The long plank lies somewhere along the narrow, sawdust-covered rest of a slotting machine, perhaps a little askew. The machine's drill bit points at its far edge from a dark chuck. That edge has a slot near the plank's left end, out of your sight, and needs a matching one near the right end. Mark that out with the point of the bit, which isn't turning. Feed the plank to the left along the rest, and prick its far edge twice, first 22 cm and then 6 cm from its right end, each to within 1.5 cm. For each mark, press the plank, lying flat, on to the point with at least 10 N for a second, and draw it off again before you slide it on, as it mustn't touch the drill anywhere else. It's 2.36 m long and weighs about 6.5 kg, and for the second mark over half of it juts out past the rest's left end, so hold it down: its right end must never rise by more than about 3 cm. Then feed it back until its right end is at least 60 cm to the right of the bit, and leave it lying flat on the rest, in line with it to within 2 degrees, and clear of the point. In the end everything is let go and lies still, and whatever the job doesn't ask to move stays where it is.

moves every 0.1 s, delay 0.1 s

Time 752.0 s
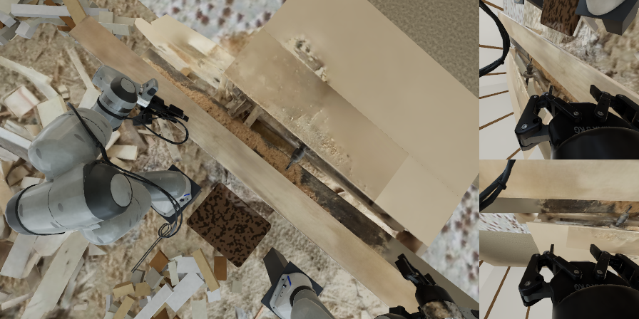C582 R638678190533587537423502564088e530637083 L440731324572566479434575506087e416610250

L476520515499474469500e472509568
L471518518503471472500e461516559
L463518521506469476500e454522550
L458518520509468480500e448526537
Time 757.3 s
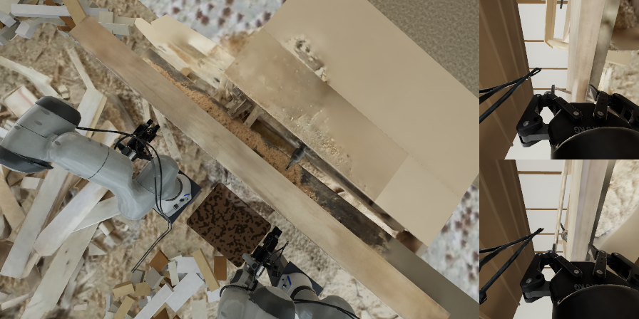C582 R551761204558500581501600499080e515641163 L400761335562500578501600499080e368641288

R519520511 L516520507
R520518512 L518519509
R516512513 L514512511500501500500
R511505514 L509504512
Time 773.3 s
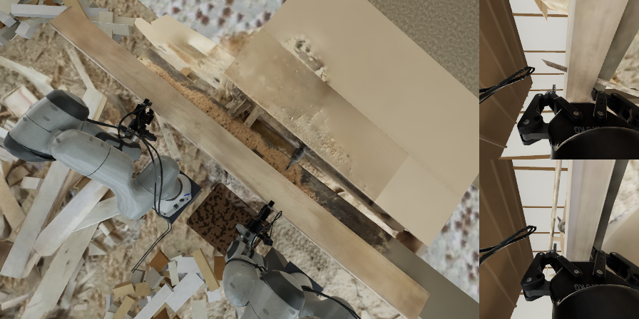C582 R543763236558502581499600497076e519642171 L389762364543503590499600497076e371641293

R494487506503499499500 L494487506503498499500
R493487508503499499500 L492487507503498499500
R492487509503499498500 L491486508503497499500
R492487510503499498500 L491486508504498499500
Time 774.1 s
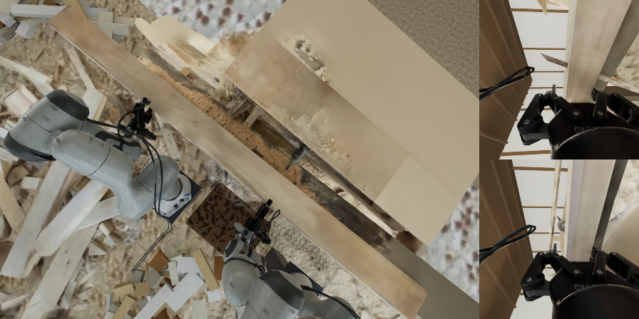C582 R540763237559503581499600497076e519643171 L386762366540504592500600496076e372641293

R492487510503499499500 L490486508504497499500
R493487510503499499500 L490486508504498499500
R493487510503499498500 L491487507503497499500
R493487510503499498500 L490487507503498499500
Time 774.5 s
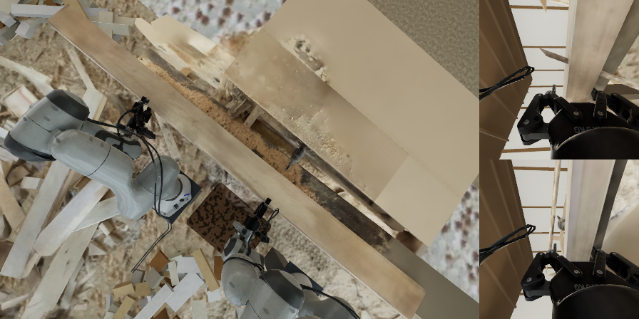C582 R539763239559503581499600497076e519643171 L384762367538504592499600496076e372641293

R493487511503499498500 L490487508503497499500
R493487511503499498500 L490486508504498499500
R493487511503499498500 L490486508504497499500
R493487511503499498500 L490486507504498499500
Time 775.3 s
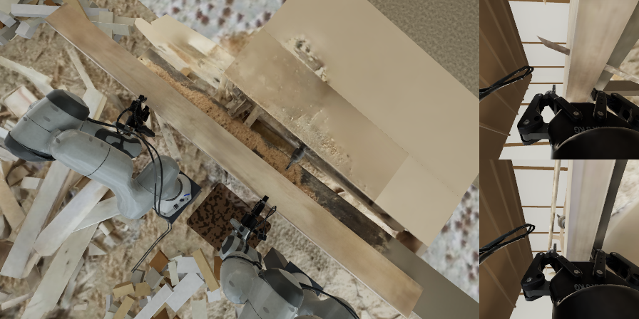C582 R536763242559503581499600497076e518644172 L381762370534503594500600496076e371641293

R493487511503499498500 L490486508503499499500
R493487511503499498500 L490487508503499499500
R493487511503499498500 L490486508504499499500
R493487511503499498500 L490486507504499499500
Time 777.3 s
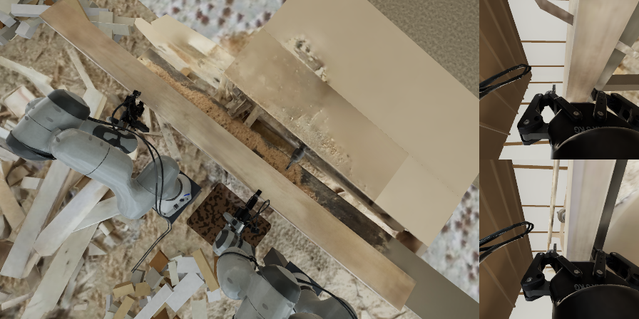C582 R528763249559503581499600497076e517646173 L373762376534504594499600496076e371643294

R492486510503499499500 L490486508504499499500
R492487510503499498500 L490486508504499499500
R492487509503499498500 L490486508504499499500
R492487509503499498500 L491486508503499499500
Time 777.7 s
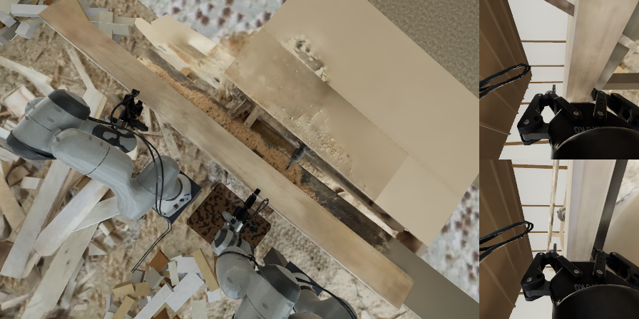C582 R526763250559503581499600497076e517647173 L372762378533504594499600496076e370643295

R492486510503499498500 L490486508503499499500
R492486510503499498500 L490486508504500499500
R492486510503499499500 L490486508504500499500
R492486510503499499500 L490486508504500499500
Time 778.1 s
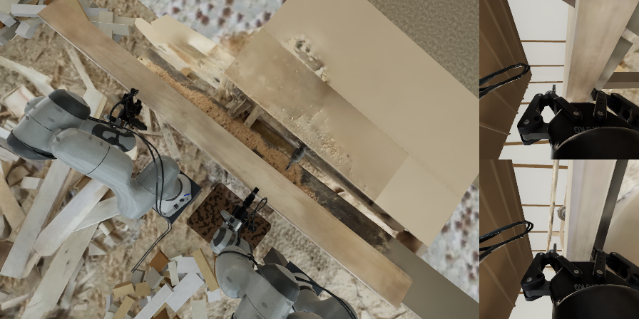C582 R525763251558503581499600497076e517647174 L370762379534504594499600496076e370644295

R492486509503499498500 L490486508503499499500
R493487509503499498500 L491486507503499499500
R493487509503499498500 L491486507504499499500
R492486510503499498500 L490486508504499499500
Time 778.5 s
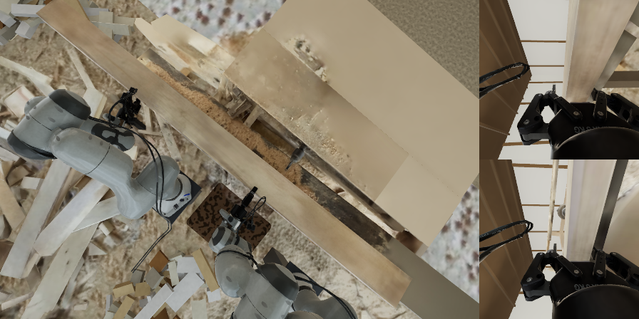C582 R523763252558503581499600497076e517648174 L368762380534504594499600496076e370644295

R491486510503499498500 L489486509504499499500
R492486510503500499500 L489486508504499499500
R492486510503500499500 L490486508503499499500
R493486509503499498500 L490486508503499499500
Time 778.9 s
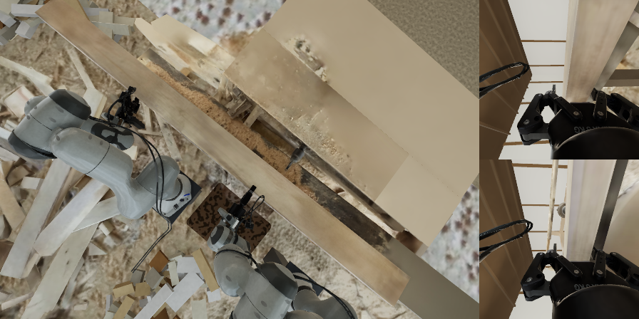C582 R521763254559503581499600497076e516649174 L367762382533503594499600497076e370645295

R492487510503499498500 L490486508503499499500
R495489507503499498500 L493489505504499499500
R498492504503499498500 L496492502504499499500
R499496502503499499500 L497496501504500499500
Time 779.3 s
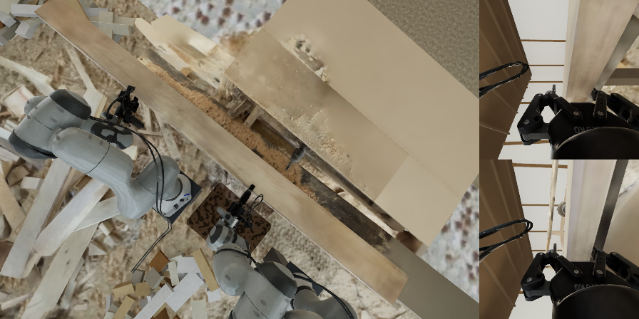C582 R520764255558502581500600497076e516650175 L365763382533503594500600497076e369646296

R500498502503500499500 L498498500503500499500
R500498501 L498497500
R500496501 L498496500
R500498501 L498497500
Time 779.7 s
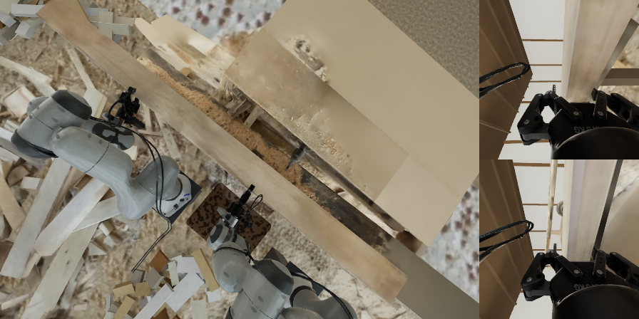C582 R520766255558501581500600499075e515652175 L365765382533502594500600498076e368649297

R500501501 L498500499
R500504501 L498503499
R500504501 L498504500
R500502501 L500503500
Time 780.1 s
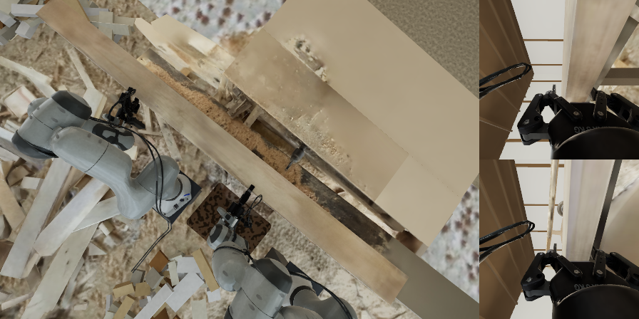C582 R520767255558500581501600500075e514653175 L365766382533501595501600499076e367650297

hold
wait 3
R500496501 L501496501
R501492502 L502492502
R502489502 L501489502
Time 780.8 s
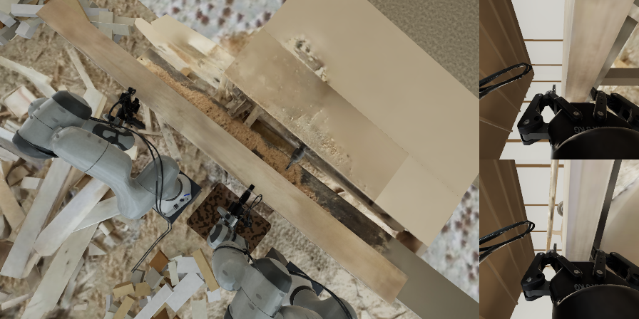C582 R520766255558500581500600500075e514653175 L365765383533500594500600500076e367650297

R502488501 L501487501
R501484500 L501484500
R501481500 L501480500
R501480500 L501480500
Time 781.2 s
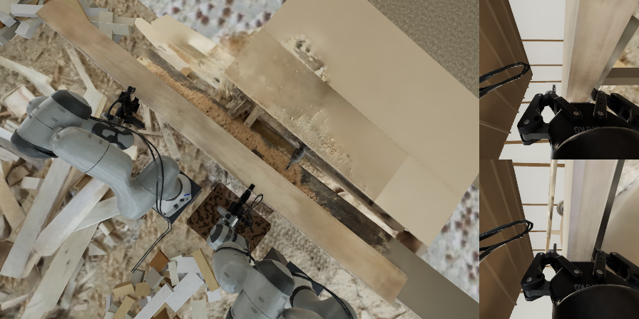C582 R520764255558502581499600498076e515651175 L365763383533503594500600497076e369647296

R501481500 L501481500
R501485500 L500485501
R500486501502500498500 L500485501
R499486501502500498500 L499486501503500499500
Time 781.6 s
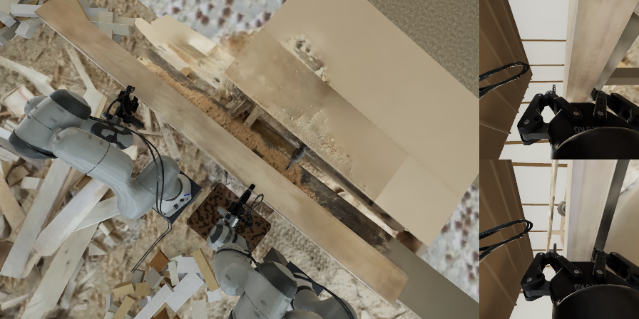C582 R521763255558503581499600498076e516649174 L365762383533503594499600497076e369646296

R499486502503500498500 L499486502503500499500
R498486503503500498500 L498486503503500499500
R497486503503500498500 L497486503503500499500
R496486505503500498500 L495486505503500499500
R495486506503500498500 L494486506503500499500
R493486507503500499500 L492486507503500499500
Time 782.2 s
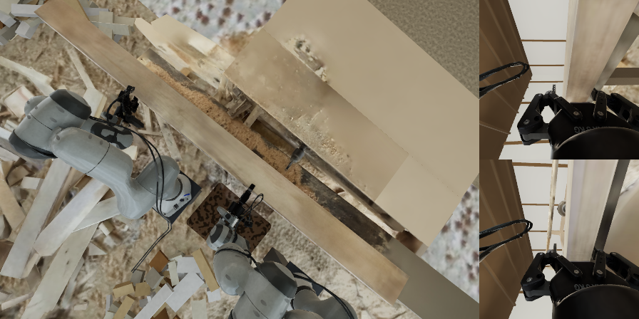C582 R520763256558503581500600497076e516649174 L365762383533503594499600497076e369646296

R492486508503500499500 L491485508503499499500
R492486509503500499500 L491485508503499499500
R492486509503499498500 L491486507503499499500
R492486509503499498500 L491486507503499499500
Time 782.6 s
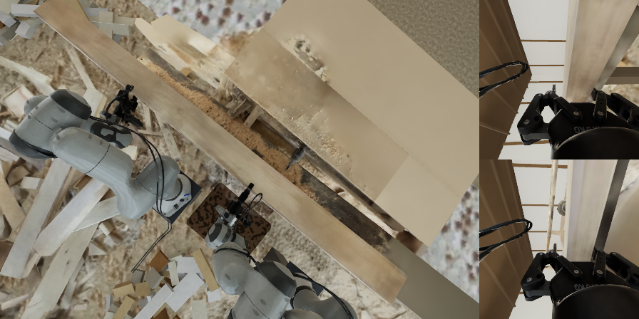C582 R519763257559503581499600497076e516650175 L364762384533504594499600496076e369646296

R492486509503499499500 L490486508504499499500
R492486509503499499500 L490486508504499499500
R492486510503499498500 L490486508503499499500
R493486509503499498500 L490486507503499499500
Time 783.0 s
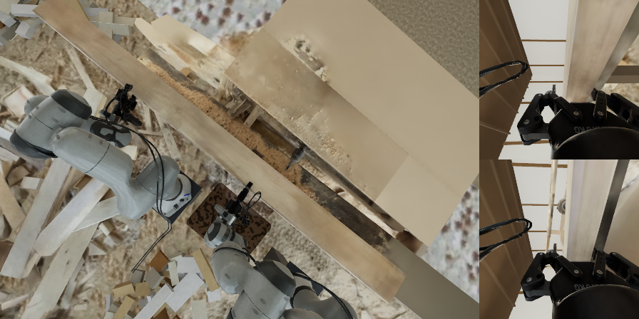C582 R517763258558503581499600497076e516651175 L362762385533503594500600497076e369647296

R492486509503499499500 L490485508503499499500
R492486510503499499500 L490485508503499499500
R492486510503499499500 L490486508503499499500
R493486510503500498500 L490486507503499499500
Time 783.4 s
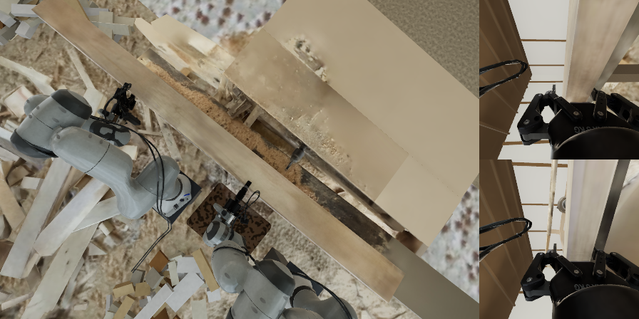C582 R516763259558503581499600497076e515651175 L360762387533504594500600496076e369647297

R493486510503500498500 L490486507504499499500
R493486510503499499500 L490486507504500499500
R493486510503499499500 L490485507503500499500
R493485509503499499500 L490485507503499499500
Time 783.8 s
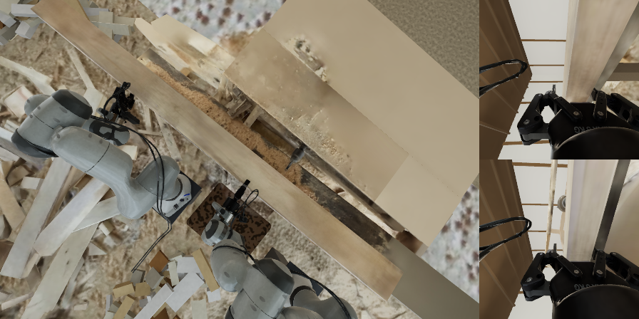C582 R514763261558503581499600497076e515652176 L359762388534503594500600497076e368648297

R493485510503500499500 L490485507503499499500
R493486510503500498500 L490486507503499499500
R492486510503499498500 L490486508503499499500
R493486510503499499500 L490486507503499499500
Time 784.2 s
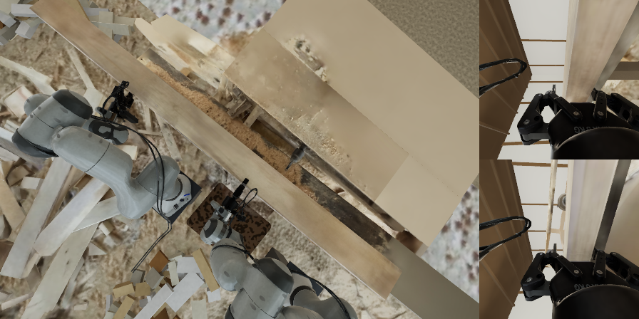C582 R513763262559503581500600497076e515653176 L357762389534503594500600497076e368649297

R493485509503499499500 L490485507503499499500
R492486510503499499500 L489485508503499499500
R492486510503499498500 L489486508503499499500
R492486510503500498500 L489486508503499499500
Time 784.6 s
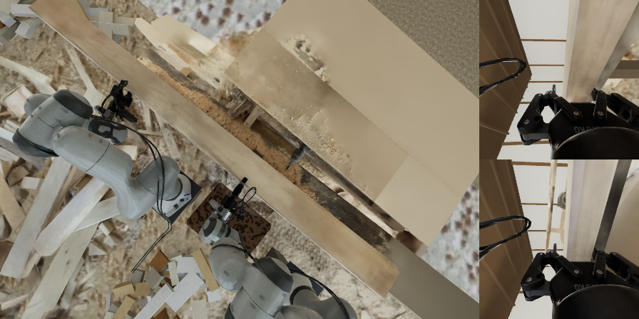C582 R511763264558503581499600497076e514654176 L356762391534504594500600496076e368649297

R493486509503500499500 L490485507504499499500
R493485509503500499500 L490485507504499499500
R493486509503499499500 L490485507503499499500
R492486509503499499500 L490486507503499499500
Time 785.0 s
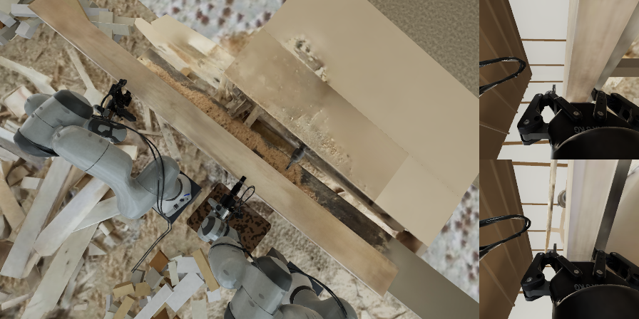C582 R510763265559503581499600497076e514655177 L354762392534503594500600497076e368650298

R492486509503499498500 L489486508503499499500
R492486509503499498500 L489486508503499499500
R492485509503499499500 L489485508503499500500
R493485509503499499500 L490485507503499500500
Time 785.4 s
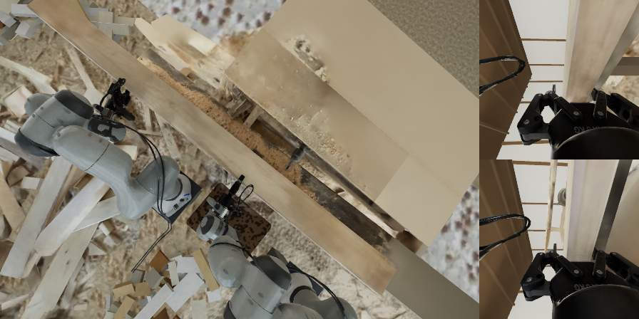C582 R508763266558503581499600497076e514656177 L353762393534503594500600497076e367651298

R493485509503499499500 L490485507503499499500
R493486509503499498500 L490486507503499499500
R492486509503498498500 L489486508503499499500
R492486510503497499500 L489486508503499499500
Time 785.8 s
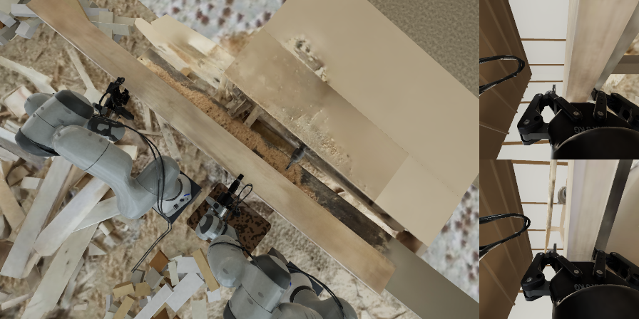C582 R507763268558503582500600497076e514656177 L351762394534503594500600496076e367652298

R492485509503497499500 L489485508503499499500
R492485509503497499500 L489485508503499499500
R492485509503497499500 L489485508503499499500
R492485509503497499500 L489485508504499500500
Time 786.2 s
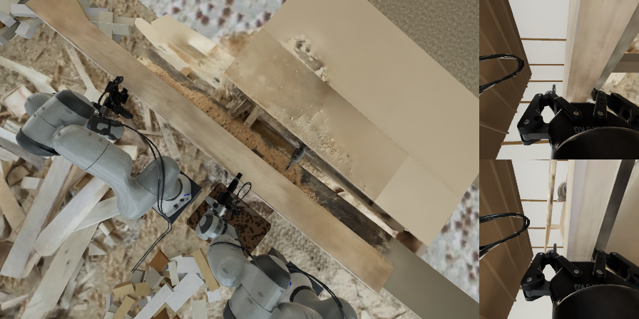C582 R505763269555503584500600497076e514656177 L349762396534503594500600496076e367652299

R493485509503497499500 L490485508504499500500
R493485509503497499500 L490485507503499499500
R493485509503497499500 L489485508503499499500
R493485509503498499500 L489485508503499499500
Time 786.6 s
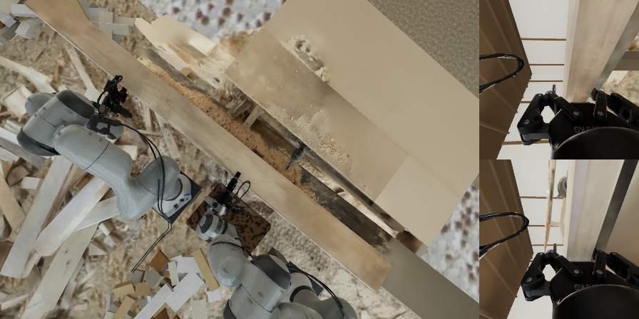C582 R503763271552503585500600497076e514656177 L348762397534503594500600497076e367653299

R493485509503498499500 L489485508503499499500
R493485508503497499500 L489486507503499499500
R492486508503497499500 L489486508503499499500
R493486509503497499500 L489486508503499499500
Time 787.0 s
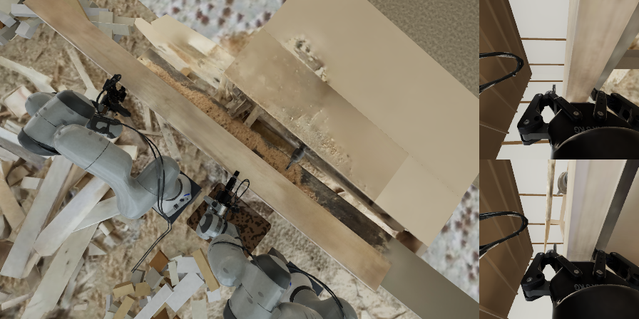C582 R501764272550503587500600497076e514656177 L346763398534503594500600497076e366654299

R493485509504498499500 L489485508503499500500
R493485509504497499500 L489485508503499500500
R493485508503497499500 L488485508503499499500
R493486508503497499500 L488486508503499499500
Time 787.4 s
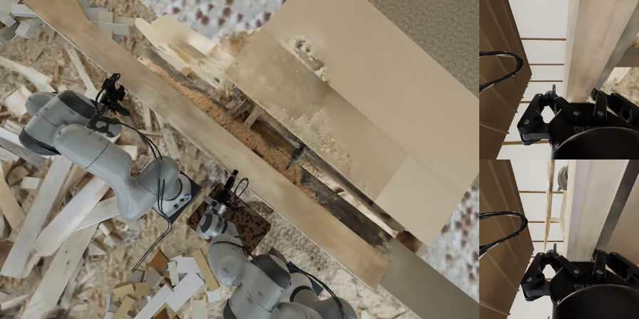C582 R500764273547503588500600497076e514657177 L345762400534503594500600497076e366655300

R493485508503498499500 L488485508503499500500
R493485508503498499500 L488485508503499500500
R493485509503497499500 L488485508503499499500
R496488506503499499500 L491488505503499499500
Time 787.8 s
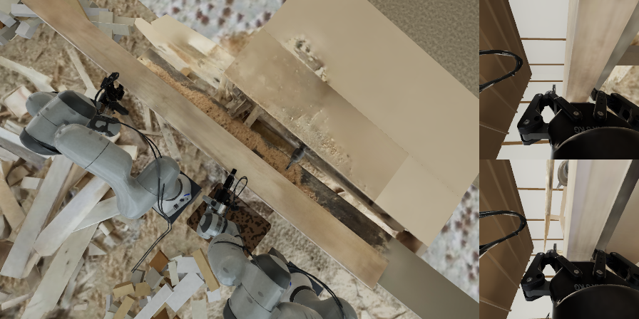C582 R498763275545503589500600497076e513657177 L343762401534503594500600497076e366656300

R500491503503501499500 L495491502503499499500
R501495501503502499500 L496495500503499499500
R501497500503501499500 L496498500503499500500
R501497500503501499500 L497497500
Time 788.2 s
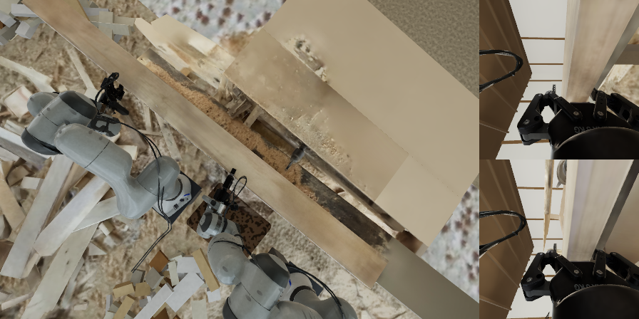C582 R498766275545503589500600497076e513658178 L343765401533503594500600497076e365658301

R501495500503501499500 L497495500
R501498500 L496498500
R501501500 L496501499
R500504500 L496504499
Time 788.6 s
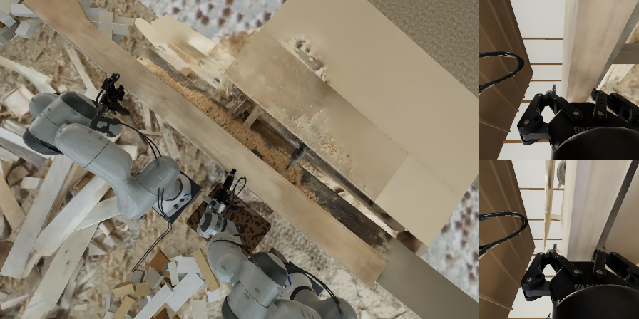C582 R498766275546500589501600500075e512660178 L342765401533501594500600499076e364659301

R500504500 L498504500
R500503500
hold
hold
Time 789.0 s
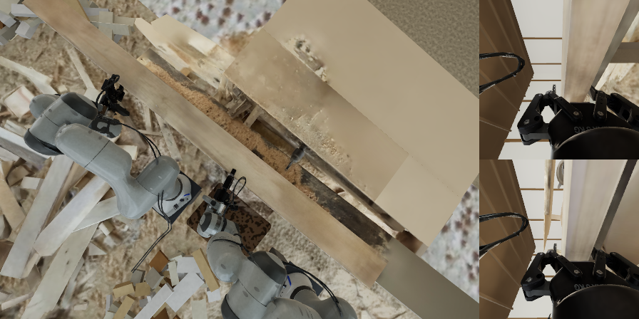C582 R498767275546500589501600500075e512661178 L342766401533500594500600500076e364660301

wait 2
R501496501 L501496501
R502492502 L502492502
R502489502 L502489502
R502488501 L501488501
